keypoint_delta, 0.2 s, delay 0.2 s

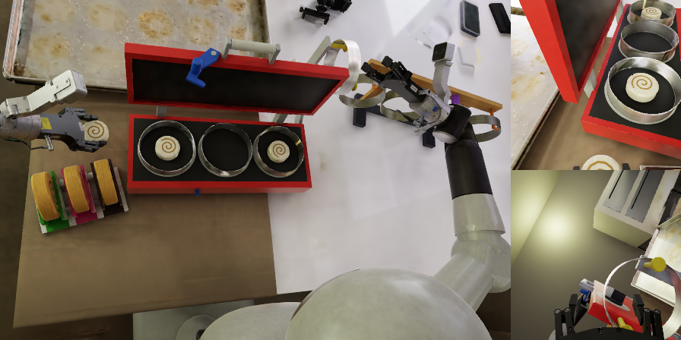R 455 559 470, -92 -19 35, -2 91 42, 69. L -133 764 323, 64 70 31, 41 3 -91, 54. Camera 864, 28 91 32, 96 -29 0

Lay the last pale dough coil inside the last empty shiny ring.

R500500500500496498500504502 L482475474491501540478492522
